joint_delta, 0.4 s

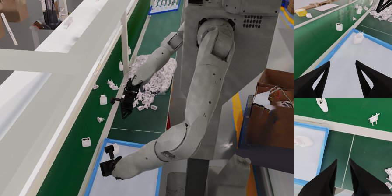R joints -31 -41 73 99 -101 -31 -54, 462 -80 129, 27 13 -95, 18 -98 -8, 33. L joints 28 64 -79 -82 47 -16 20, 469 303 109, 45 -69 -57, -84 -55 -1, 69. Torso joints -115. Base. Head 0 60. Camera 137 1456 1328, 10 -82 -56, -99 -12 0

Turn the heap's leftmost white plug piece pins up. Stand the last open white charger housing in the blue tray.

R519462470508438523478505 L533456502520482554518501 B500500499
